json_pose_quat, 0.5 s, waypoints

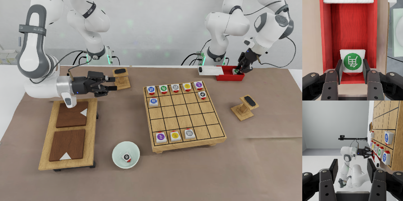R 516 -198 252, -8 100 0, 0 0 -100, 53. L 222 483 44, -3 -20 -98, -100 1 2, 36. Camera 1052 -54 873, -59 1 -81, 0 100 2
{"right": {"position": [0.516, -0.198, 0.252], "rotation": [0.707, -0.706, -0.027, 0.027], "gripper": 0.053}, "left": {"position": [0.222, 0.483, 0.044], "rotation": [0.081, 0.700, -0.707, 0.064], "gripper": 0.036}}

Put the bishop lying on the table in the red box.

{"right": {"rotation": [0.707, -0.706, -0.027, 0.026], "gripper": 0.052}, "left": {"position": [0.227, 0.477, 0.041], "rotation": [0.077, 0.705, -0.701, 0.073], "gripper": 0.000}}
